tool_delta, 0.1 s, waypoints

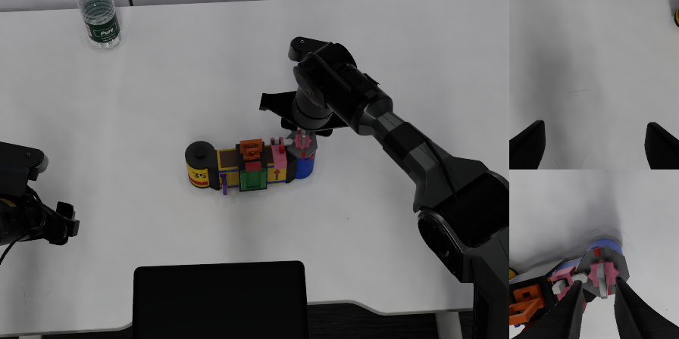R 75 1003 576, -7 97 23, 98 11 -17, 22. L -291 970 417, 11 88 46, 98 -1 -22, 68. Camera 1144, 0 89 45, 100 0 0

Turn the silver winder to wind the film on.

R499499510500500500499 L500500500500499501501
